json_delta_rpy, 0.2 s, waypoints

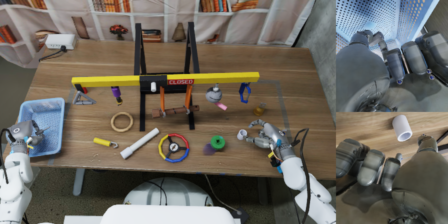R 443 -332 78, 31 52 -80, -85 53 1, 45, tips -59 -133 237, -57 -187 236, -27 -142 137, -6 -144 132, 16 -145 128. L 438 553 54, 31 4 -95, 69 68 26, 14, tips -45 157 223, -45 180 225, -21 153 128, -1 156 123, 20 157 118. Camera 0 -1 1015, 50 1 -87, 2 -100 0

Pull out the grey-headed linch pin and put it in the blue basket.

{"right": {"position": {"x": 0.0, "y": 0.1, "z": -0.1}, "grip": 0.50, "thumb": {"thumb_x": 0.3, "thumb_y": -0.7, "thumb_z": -0.1}, "index": {"index_x": 0.3, "index_y": 0.8, "index_z": -0.1}}, "left": {"position": {"x": -0.2, "y": -0.4, "z": -15.3}, "rotation": {"roll": -0.1, "pitch": 0.2, "yaw": 0.0}, "grip": 0.00, "thumb": {"thumb_x": -0.1, "thumb_y": -0.2, "thumb_z": 0.1}, "index": {"index_x": -0.1, "index_y": 0.2, "index_z": 0.1}, "middle": {"middle_x": 0.0, "middle_y": 0.0, "middle_z": -0.1}}}
